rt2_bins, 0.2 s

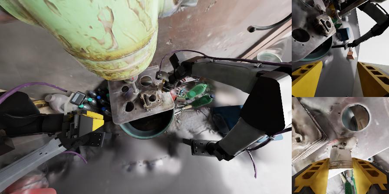R 361 -95 50, 3 46 -89, 99 -12 -3, 47. L 95 169 245, 20 -85 -48, -26 -52 81, 78. Camera 69 -11 551, 37 5 -93, 7 -100 -3

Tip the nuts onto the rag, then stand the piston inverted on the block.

0 129 129 129 116 129 128 174 128 128 128 128 128 128 40
